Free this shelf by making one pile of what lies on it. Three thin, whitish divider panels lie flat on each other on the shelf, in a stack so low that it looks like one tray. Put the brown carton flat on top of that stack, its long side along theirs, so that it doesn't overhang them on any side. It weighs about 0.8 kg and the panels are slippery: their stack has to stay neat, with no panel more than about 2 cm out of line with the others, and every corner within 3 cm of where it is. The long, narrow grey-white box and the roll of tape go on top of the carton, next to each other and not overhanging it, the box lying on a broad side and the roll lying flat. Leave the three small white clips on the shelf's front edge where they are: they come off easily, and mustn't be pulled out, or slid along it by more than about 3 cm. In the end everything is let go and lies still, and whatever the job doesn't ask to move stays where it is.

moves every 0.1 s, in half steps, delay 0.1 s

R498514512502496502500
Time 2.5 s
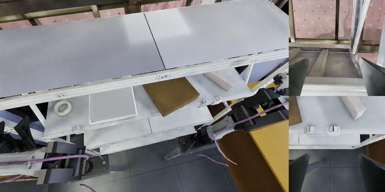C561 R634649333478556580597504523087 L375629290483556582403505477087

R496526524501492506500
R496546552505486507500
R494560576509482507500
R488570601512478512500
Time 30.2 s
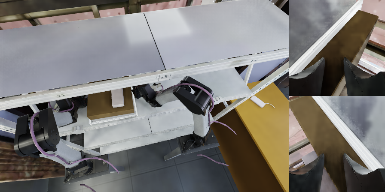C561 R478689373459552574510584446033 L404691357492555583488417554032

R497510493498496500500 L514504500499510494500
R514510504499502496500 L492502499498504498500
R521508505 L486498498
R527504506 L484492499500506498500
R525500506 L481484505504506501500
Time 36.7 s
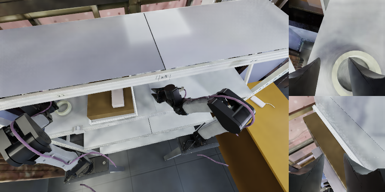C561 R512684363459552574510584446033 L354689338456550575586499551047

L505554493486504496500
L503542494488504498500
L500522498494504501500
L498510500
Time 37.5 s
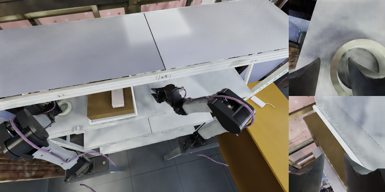C561 R512684363458552574509584446033 L355699337460558571587500550047

L498496502
L498496502
L498496502500500502460
L498496502500500500460
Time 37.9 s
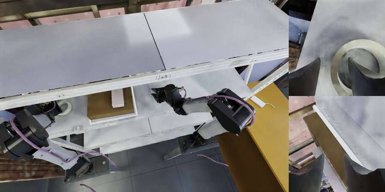C561 R512684363458552574509584446033 L355699337460558571587500549038

L498496502500500500472
L498498502500500500484
L498498502500500500484
L498498502500500500484
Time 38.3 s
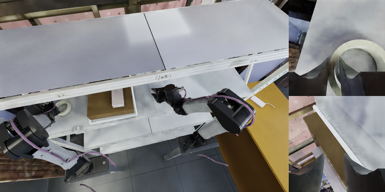C561 R512684363458552574509584446033 L355699337460558571587500549017

L495484503502500502490
L495472505505500505490
L491444509511500510490
L488418512516500517490
L486410514518500517490
L488416512516500515490
L493442509513500510490
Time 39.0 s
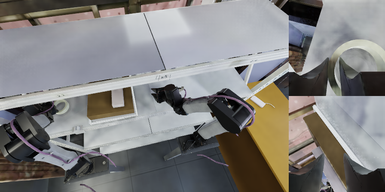C561 R512684363458552574509584446033 L354693337457554573587503550017

L494458509509500507490
L495464507509500507490
L495464507509500507490
L495464507509500507490
L495464507509500507490
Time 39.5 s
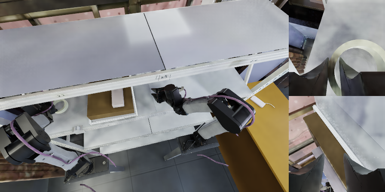C561 R512684363458552574509584446033 L353691338456552573587503550017

L497468506507500505490
L499480504
L500492502
hold
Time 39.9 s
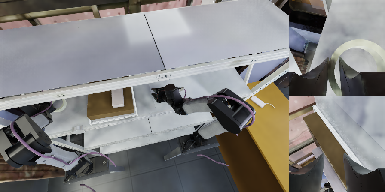C561 R512684363458552574509584446033 L353687338455549575587504550017

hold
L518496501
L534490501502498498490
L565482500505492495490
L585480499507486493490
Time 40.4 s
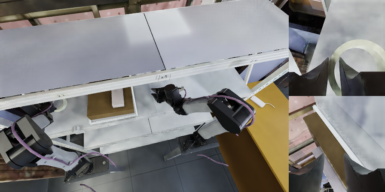C561 R512684363458552574509584446033 L355685339454547575586504550017

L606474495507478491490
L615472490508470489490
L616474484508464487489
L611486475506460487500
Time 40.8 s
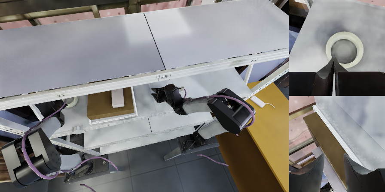C561 R512684363458552574509584446033 L376676341452543577585500553000

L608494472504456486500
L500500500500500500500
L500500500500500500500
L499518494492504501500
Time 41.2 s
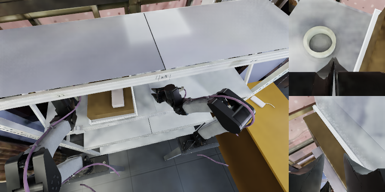C561 R512684363458552574509584446033 L389669341447539575580493560000

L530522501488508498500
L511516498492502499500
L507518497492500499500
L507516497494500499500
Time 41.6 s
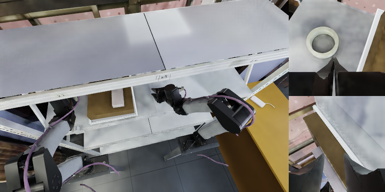C561 R512684363458552574509584446033 L390670341449540576581494558000

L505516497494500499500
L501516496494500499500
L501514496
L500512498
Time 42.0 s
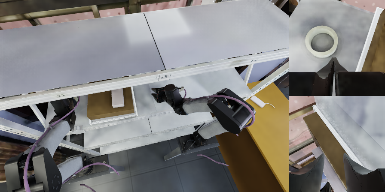C561 R512684363458552574509584446033 L390670341449541576582494558000

L500512498
L500510498
L500508498
L500506498
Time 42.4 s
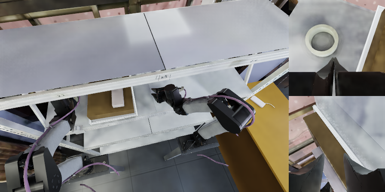C561 R512684363458552574509584446033 L390671341449542575581495558000

L500504498
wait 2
L485510504498498500500
L470516507496494499500
L443530517494492501514
L415530525494488501508
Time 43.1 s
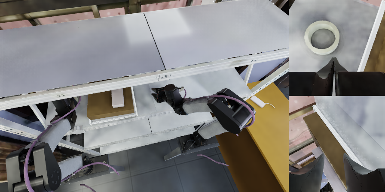C561 R512684363458552574509584446033 L389676341449546573581496559001

L391534537493488503539
L379534548495488503533
L390528545495492503526
L405522540495494503507
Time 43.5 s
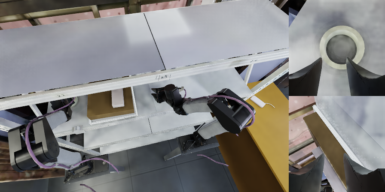C561 R512684363458552574509584446033 L372687344442552563574501567043

L438500533
L461484528505502505500
L478476523507504505500
L478474521507504505500
